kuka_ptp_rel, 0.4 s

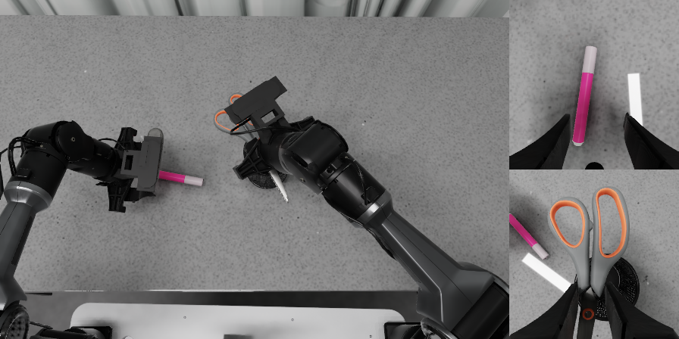R joints 43 97 -96 -2 67 5, 320 -23 159, 35 28 -89, 60 -80 -2, 26. L joints -7 89 -68 -25 67 96, 296 183 64, 8 -38 -92, -99 9 -12, 51. Camera 53 -1 835, 32 -1 -95, -1 -100 1

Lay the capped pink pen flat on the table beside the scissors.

R: PTP_REL {A1 -11.52, A2 -11.48, A3 20.51, A4 1.05, A5 -3.20, A6 -1.58}
R: GRIP(0.0)
L: PTP_REL {A1 -2.14, A2 9.35, A3 -3.67, A4 0.42, A5 -0.41, A6 0.09}
L: GRIP(38.2)
